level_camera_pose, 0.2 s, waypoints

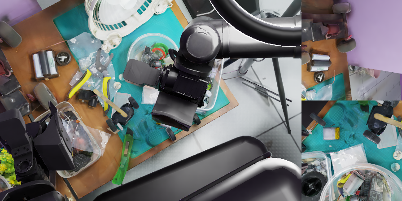R 68 1131 206, 1 100 0, 33 0 94, 37. L -284 1066 177, -27 59 76, 94 0 33, 105. Camera 1246, 0 98 18, 100 0 0
R517783302501600500533500594037 L429766294473559576594500533105

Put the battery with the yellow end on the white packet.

R507788296501600499534500594037
